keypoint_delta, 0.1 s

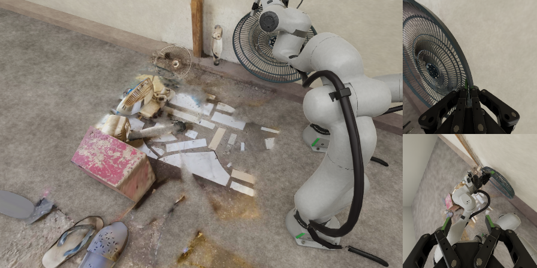R 478 451 915, -66 73 19, 72 54 43, 91. L 359 748 1166, 37 41 83, 22 -91 35, 7. Camera 1233, 0 83 56, 100 0 0

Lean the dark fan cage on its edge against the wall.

R500500500500500500500500500 L493495516497507497501493502
